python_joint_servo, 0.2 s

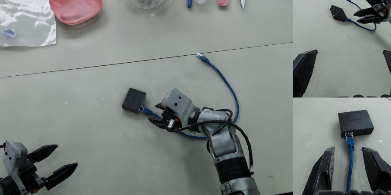R joints -44 -36 17 29 20 18 55, 376 -114 33, 45 72 -52, 84 -55 -4, 35. L joints -6 36 11 -21 -48 50 -38, 273 102 71, 55 -79 -28, -63 -61 48, 85. Camera 79 -61 758, 43 -4 -90, -8 -100 1
right.servo_j([-0.769, -0.628, 0.298, 0.514, 0.345, 0.310, 0.953])
right.gripper.move(0.035)
left.servo_j([-0.111, 0.634, 0.198, -0.361, -0.836, 0.877, -0.659])
left.gripper.move(0.085)

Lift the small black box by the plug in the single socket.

right.servo_j([-0.830, -0.607, 0.320, 0.644, 0.306, 0.224, 0.981])
right.gripper.move(0.034)
